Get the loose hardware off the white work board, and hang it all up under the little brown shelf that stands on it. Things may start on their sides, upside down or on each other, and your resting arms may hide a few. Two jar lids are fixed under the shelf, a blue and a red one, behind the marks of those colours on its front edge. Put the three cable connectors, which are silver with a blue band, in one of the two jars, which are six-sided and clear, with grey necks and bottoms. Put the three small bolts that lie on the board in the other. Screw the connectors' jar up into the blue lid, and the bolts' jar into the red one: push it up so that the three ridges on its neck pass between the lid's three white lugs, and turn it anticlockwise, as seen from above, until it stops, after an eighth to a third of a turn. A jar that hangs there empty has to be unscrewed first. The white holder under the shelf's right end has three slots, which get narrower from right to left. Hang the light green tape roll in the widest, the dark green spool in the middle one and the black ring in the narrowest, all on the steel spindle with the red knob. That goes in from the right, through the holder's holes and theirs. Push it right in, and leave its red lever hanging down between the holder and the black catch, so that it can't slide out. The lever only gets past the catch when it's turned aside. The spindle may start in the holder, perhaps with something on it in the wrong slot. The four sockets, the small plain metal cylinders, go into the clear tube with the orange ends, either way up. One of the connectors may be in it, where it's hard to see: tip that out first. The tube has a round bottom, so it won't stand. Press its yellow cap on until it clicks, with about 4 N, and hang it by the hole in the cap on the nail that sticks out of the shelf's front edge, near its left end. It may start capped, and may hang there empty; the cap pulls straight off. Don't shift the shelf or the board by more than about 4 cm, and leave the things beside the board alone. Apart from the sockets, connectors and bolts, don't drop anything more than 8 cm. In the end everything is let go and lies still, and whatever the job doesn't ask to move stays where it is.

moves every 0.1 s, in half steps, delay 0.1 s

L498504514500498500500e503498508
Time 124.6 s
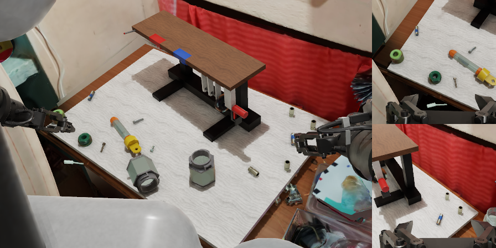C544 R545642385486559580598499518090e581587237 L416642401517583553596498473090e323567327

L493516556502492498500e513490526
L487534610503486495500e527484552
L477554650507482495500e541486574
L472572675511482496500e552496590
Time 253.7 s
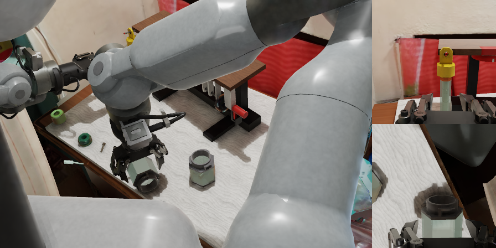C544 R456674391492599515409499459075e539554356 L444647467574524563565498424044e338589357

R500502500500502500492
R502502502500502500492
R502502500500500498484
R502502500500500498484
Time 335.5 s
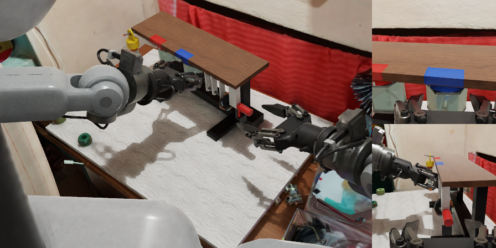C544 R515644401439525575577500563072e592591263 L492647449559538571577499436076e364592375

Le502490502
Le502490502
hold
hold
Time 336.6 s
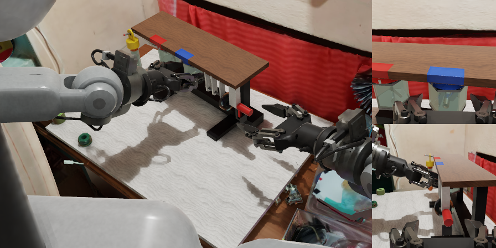C544 R515644401439525575577500563072e592591263 L489645446559538571577499436076e360590374

L484490476
L491494485
L494496489
L490496490
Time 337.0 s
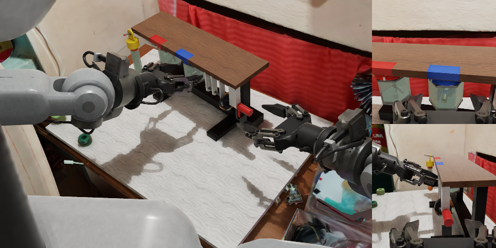C544 R515644401439525575577500563072e592591263 L487644442560538571577499436076e357589372

L490496490
L492496491
L492496491
L491496493
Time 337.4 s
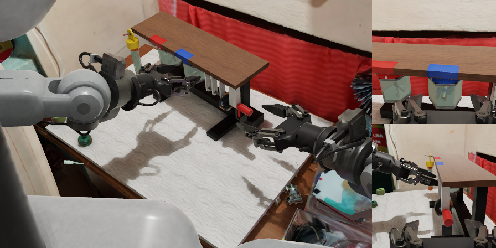C544 R515644401439525575577500563072e592591263 L485643441560538571577499436076e355589371

L493498493
L495498493
L495500497
hold
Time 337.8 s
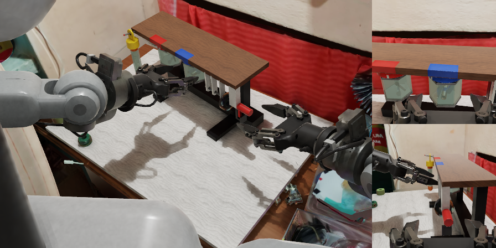C544 R515644401439525575577500563072e592591263 L484642439560538571577499436076e353589370

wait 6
L498500502502514498494
L497502507503530493494
L484506523505532493494
L484506525507532493500
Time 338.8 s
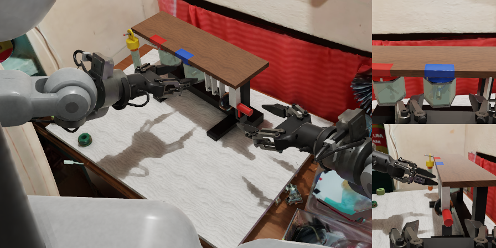C544 R515644401439525575577500563072e592591263 L485642439573534559563498422071e350589367

L487506518504516497500
L487508518502512498500
L497502507503522495500
L489506518503518495500
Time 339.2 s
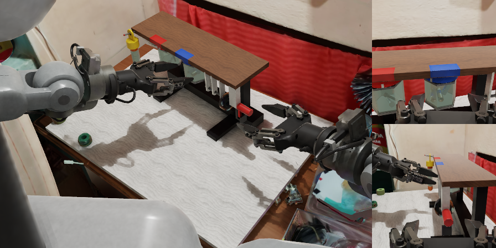C544 R515644401439525575577500563072e592591263 L484642440583530546549498413069e348589366

L489508518503518495500
L495508515503522495500
L493508517504522497500
L493504517504510497500
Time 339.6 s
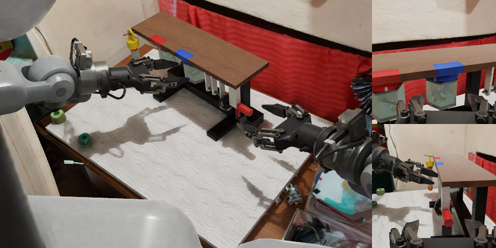C544 R515644401439525575577500563072e592591263 L483643441591526532534499406069e349590366

L494504513
hold
hold
hold
